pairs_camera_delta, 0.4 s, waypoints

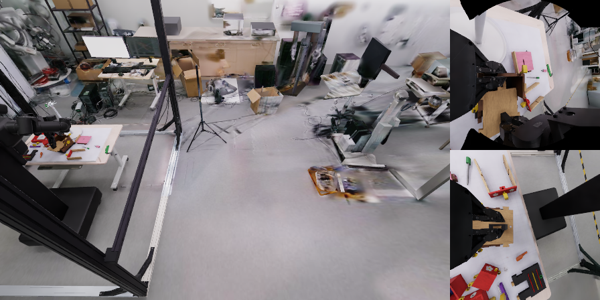R -1753 -46 2202, -9 87 48, -96 -20 19, 18. L -1726 -159 2303, 68 62 40, -28 72 -64, 10. Camera 1713, 0 -67 -74

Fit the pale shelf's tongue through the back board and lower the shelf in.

R: position x=+2 y=-8 z=+9 rotation rx=+0.0 ry=-0.1 rz=+0.3 grip=-18 | L: grip=-10
